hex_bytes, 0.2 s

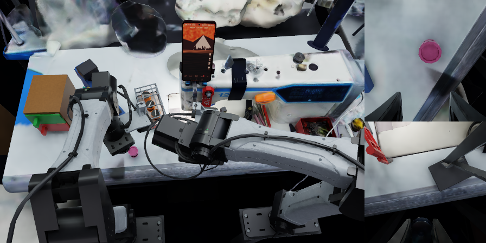R 47 668 279, 3 92 39, 100 0 -9, 20. L -171 725 320, 3 100 6, 53 4 -85, 44. Camera 826, 0 88 47, 100 0 0

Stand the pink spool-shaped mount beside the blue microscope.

800800800800800800D366EE79F7188AFAAD6C09CE
